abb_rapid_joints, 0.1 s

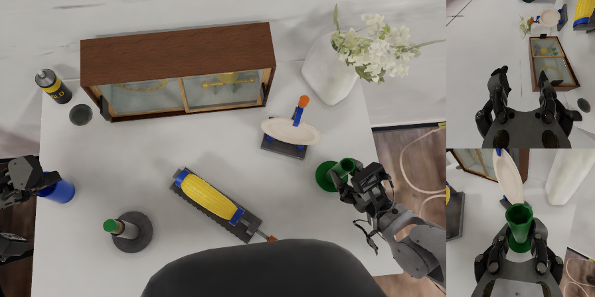R joints -35 1 -12 -117 -25 9 -27, 368 -284 108, 82 46 -34, 49 -87 0, 37. L joints -78 4 96 -89 92 28 71, 368 325 300, 34 -94 0, 0 0 -100, 60. Camera 188 12 975, 28 -3 -96, -9 -100 0
T_ROB_R: MoveAbsJ [-34.6,0.7,-12.1,-117.4,-24.6,9.4,-27.4], vmax, fine, tool0;
T_ROB_R: g_MoveTo 37.0;
T_ROB_L: MoveAbsJ [-77.6,4.1,95.9,-89.2,92.3,28.5,71.2], vmax, fine, tool0;
T_ROB_L: g_MoveTo 60.0;

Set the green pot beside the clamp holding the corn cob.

T_ROB_R: MoveAbsJ [-36.0,-0.3,-13.6,-121.2,-25.8,13.7,-27.5], vmax, fine, tool0;
T_ROB_R: g_MoveTo 0.0;
T_ROB_L: g_MoveTo 60.2;
